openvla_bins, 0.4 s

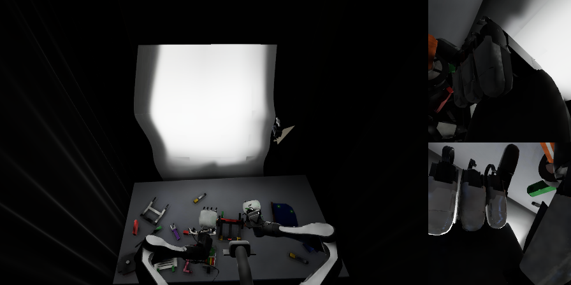R 203 442 1170, -24 70 67, -11 67 -73, 41, tips 30 109 76, 33 42 82, 25 75 10, 40 75 -2, 55 74 -18. L -3 453 1190, 65 27 71, 3 -94 33, 19, tips 35 -96 68, 35 -49 70, 16 -73 11, 31 -72 -4, 44 -72 -18. Camera 1193, -2 -71 -71

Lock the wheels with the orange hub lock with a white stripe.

129 124 130 128 128 128 127 128 128 128 128 128 128 128 128 128 128 128 128 128 128 128 128 128 128 128 128 128 0 128 128 128 128 128 128 128 128 128 128 128 128 128 128 128
